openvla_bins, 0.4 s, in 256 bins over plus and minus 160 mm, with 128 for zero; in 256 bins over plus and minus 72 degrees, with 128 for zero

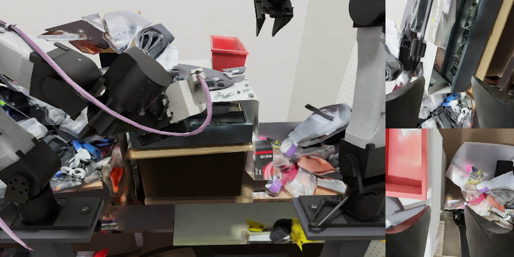R 207 -279 777, -9 30 95, 100 -2 10, 44. L -68 -33 567, 46 -14 88, 31 95 -1, 60. Camera 1584, -1 -87 -50

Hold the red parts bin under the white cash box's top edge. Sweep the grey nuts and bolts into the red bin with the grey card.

101 124 168 132 127 128 127 166 144 154 146 136 148 175
